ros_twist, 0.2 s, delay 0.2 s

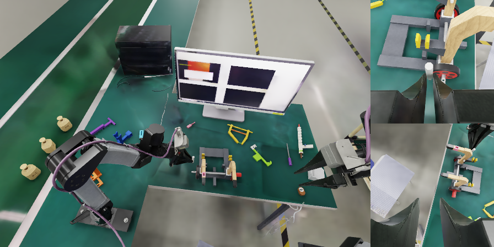R 109 -167 382, -17 83 -53, 94 30 17, 27. L 260 129 98, 18 -93 -31, -98 -20 4, 8. Camera -141 80 869, 60 11 -79, 18 -98 0

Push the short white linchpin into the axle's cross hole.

right_twist: {linear: {x: 0.000, y: 0.000, z: 0.000}, angular: {x: 0.00, y: 0.00, z: 0.00}}
right_gripper: {position: 0.026}
left_twist: {linear: {x: -0.005, y: -0.003, z: -0.034}, angular: {x: -0.01, y: -0.02, z: 0.00}}
left_gripper: {position: 0.000}
